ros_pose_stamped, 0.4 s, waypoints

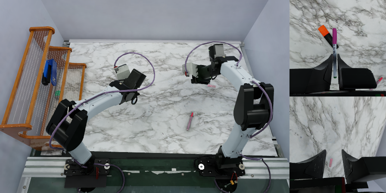R 423 -225 94, 29 48 -83, 94 3 34, 45. L 337 116 90, 65 11 -75, 34 -93 15, 11. Camera -165 39 951, 49 0 -87, 0 -100 0
right_pose: {position: {x: 0.4227, y: -0.2248, z: 0.0936}, orientation: {x: -0.634, y: -0.715, z: -0.289, w: 0.056}}
right_gripper: {position: 0.0455}
left_pose: {position: {x: 0.3369, y: 0.1159, z: 0.0898}, orientation: {x: 0.917, y: 0.191, z: 0.351, w: 0.011}}
left_gripper: {position: 0.0107}

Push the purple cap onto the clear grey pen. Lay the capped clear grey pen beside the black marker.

right_pose: {position: {x: 0.4268, y: -0.2843, z: 0.0646}, orientation: {x: -0.709, y: -0.671, z: -0.198, w: 0.086}}
right_gripper: {position: 0.0462}
left_pose: {position: {x: 0.3255, y: 0.1485, z: 0.0782}, orientation: {x: 0.847, y: 0.352, z: 0.375, w: -0.136}}
left_gripper: {position: 0.0000}
